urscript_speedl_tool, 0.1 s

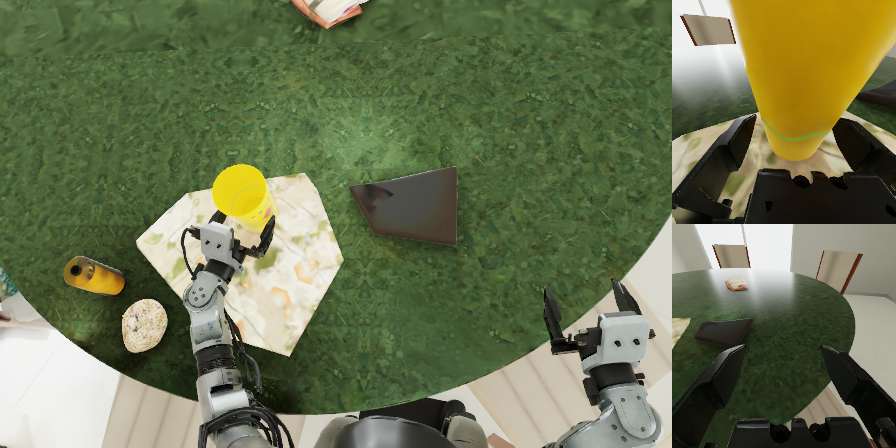R 255 707 115, -8 26 96, 100 2 8, 82. L -245 826 282, 36 18 92, 93 -1 -36, 81. Camera 866, -11 95 30, 99 11 0

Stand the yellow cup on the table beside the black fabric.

speedl(in_tool([0.000, 0.000, 0.000, 0.00, 0.00, 0.00]), a=5) # right
rq_move(0) # right
speedl(in_tool([-0.004, -0.001, 0.019, 0.00, 0.00, 0.00]), a=5) # left
rq_move(0) # left
